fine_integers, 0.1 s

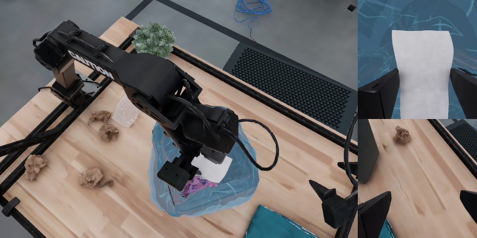R 153 -271 194, 30 60 -74, 89 -45 0, 79. L 20 -28 213, 3 -42 -91, -100 -4 -1, 53. Camera -110 -60 710, 33 25 -91, 57 -82 -1
15296,-27100,19361,-22329,-13674,-8667,7890,1955,-2832,21279,20187,-19539,4644,5328

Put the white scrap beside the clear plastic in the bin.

15292,-27098,19355,-22332,-13675,-8646,7947,1891,-3013,20908,20162,-19501,4562,5110
